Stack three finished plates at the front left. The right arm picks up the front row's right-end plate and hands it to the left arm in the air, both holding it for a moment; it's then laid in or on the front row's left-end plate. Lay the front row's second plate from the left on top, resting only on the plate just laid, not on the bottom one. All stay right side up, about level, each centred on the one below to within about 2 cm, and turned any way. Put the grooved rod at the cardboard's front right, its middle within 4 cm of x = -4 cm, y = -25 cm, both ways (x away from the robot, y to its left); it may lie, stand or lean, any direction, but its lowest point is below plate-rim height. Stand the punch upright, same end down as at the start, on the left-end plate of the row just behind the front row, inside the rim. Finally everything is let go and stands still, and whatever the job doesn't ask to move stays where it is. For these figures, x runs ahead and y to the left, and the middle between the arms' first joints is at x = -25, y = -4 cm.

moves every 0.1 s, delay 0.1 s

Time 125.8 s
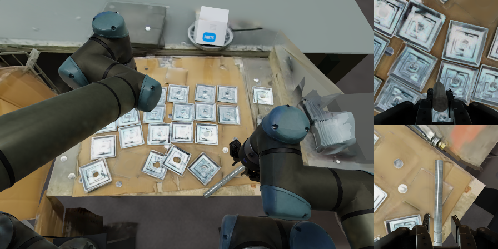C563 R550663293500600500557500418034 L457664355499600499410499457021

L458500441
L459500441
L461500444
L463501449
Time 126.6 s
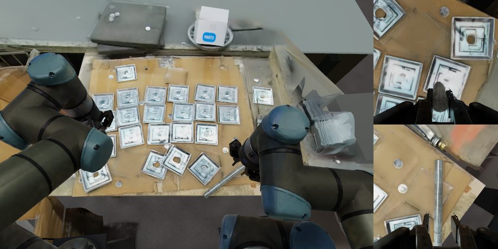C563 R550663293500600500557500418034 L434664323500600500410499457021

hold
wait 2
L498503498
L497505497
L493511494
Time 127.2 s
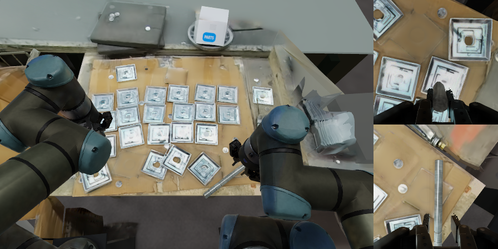C563 R550663293500600500557500418034 L433665322500600499410499457021

L491515492
L493515493
L497512497
L500507499
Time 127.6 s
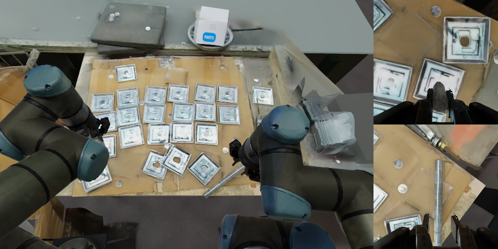C563 R550663293500600500557500418034 L430669319500600500410499457021

L500505500
L500502500500500500521
L500501500500500500521
L500500500500500500521
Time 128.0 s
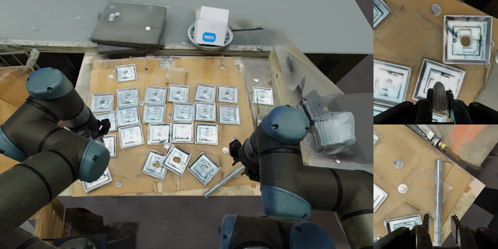C563 R550663293500600500557500418034 L430671319500600500410499457024

L500500500500500500514
hold
hold
hold
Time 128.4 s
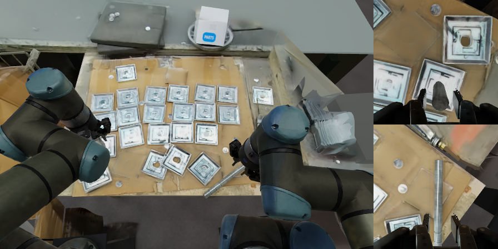C563 R550663293500600500557500418034 L430671319500600500410499457042

L500496500
L500493500
L501477501
L501464501
L501452501
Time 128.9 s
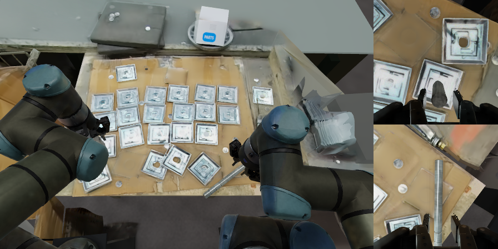C563 R550663293500600500557500418034 L430666319499600499410499456042

L500450501
L500461501
L500473501
L500489500
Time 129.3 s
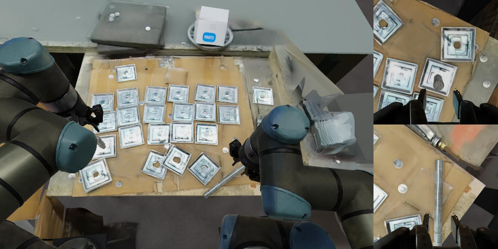C563 R550663293500600500557500418034 L430651319499600499410499457042

L501494501
hold
hold
hold
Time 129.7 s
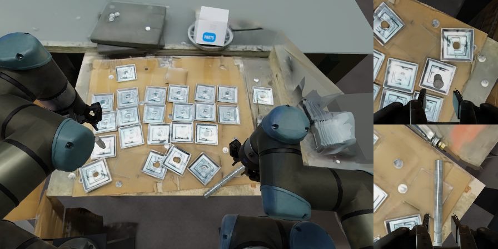C563 R550663293500600500557500418034 L430649319499600499410499456042

hold
hold
hold
hold
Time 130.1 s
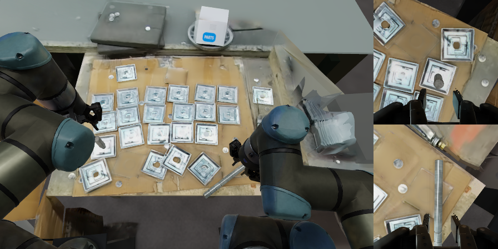C563 R550663293500600500557500418034 L430648319500600500410499456042

hold
hold
hold
hold
